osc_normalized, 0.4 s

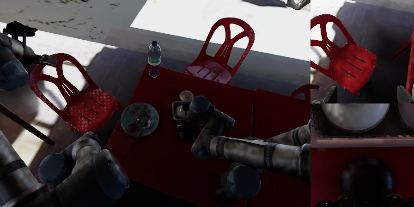R 272 -203 32, 0 0 -100, 8 -100 0, 42. L 368 450 423, 48 1 -88, 2 -100 0, 87. Camera -124 -36 974, 52 3 -85, 6 -100 1

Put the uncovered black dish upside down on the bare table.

[0.000, -0.002, 0.114, -0.004, 0.003, 0.000, -0.23, 0.000, 0.000, 0.000, 0.000, 0.000, 0.000, -0.99]
